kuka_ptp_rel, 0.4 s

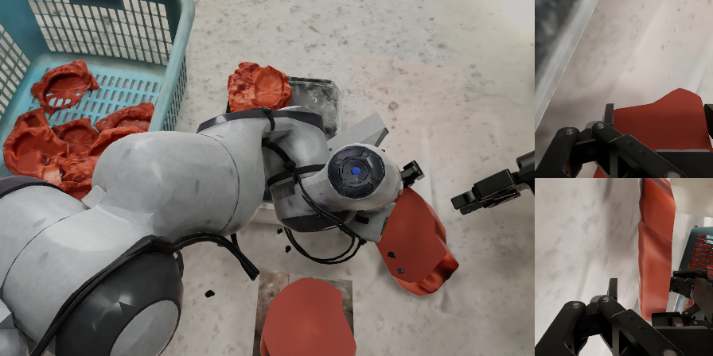R joints -29 30 -1 -116 42 97 -73, 446 -369 91, -15 84 -52, -21 49 85, 71. L joints -28 43 -19 -103 48 169 74, 498 -257 59, 32 -35 -88, 27 -86 44, 81. Camera 77 -4 954, 46 -3 -89, -7 -100 0

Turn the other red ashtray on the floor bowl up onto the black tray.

R: PTP_REL {A1 0.65, A2 -0.65, A3 2.03, A4 -4.52, A5 1.81, A6 4.06, A7 -1.26}
R: GRIP(70.2)
L: PTP_REL {A1 0.06, A2 0.00, A3 0.00, A4 0.00, A5 0.01, A6 0.00, A7 0.14}
L: GRIP(70.3)
